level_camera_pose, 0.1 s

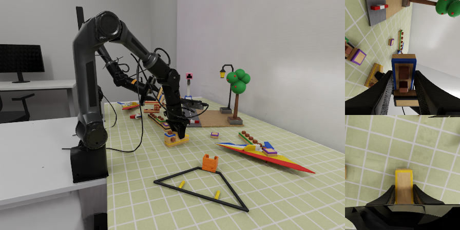R 27 281 696, 18 98 12, 55 1 -84, 31. L -58 171 875, 88 30 -37, 36 -93 10, 31. Camera 319, 0 28 96, 100 -1 0
R507570424518598512555501416031 L485543469588530463536407510031

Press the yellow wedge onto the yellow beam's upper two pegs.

R507570424519597514555501416000 L485543469588530463536407510000
